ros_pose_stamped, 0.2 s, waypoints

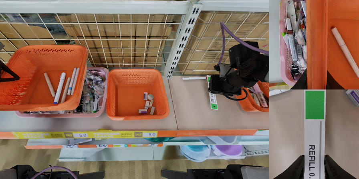R 331 -352 100, 30 -10 -95, -22 -98 3, 25. L 307 402 221, 36 -21 -91, 3 -97 23, 13. Camera 53 4 553, 53 -2 -85, -1 -100 1
right_pose: {position: {x: 0.3306, y: -0.3519, z: 0.1002}, orientation: {x: 0.982, y: -0.107, z: 0.155, w: 0.032}}
right_gripper: {position: 0.0247}
left_pose: {position: {x: 0.3075, y: 0.4021, z: 0.2214}, orientation: {x: 0.977, y: 0.034, z: 0.179, w: 0.112}}
left_gripper: {position: 0.0133}

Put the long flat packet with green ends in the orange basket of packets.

right_pose: {position: {x: 0.3386, y: -0.3853, z: 0.1306}, orientation: {x: 0.975, y: -0.128, z: 0.179, w: 0.027}}
right_gripper: {position: 0.0000}
left_pose: {position: {x: 0.3075, y: 0.4019, z: 0.2215}, orientation: {x: 0.977, y: 0.034, z: 0.179, w: 0.112}}
left_gripper: {position: 0.0000}
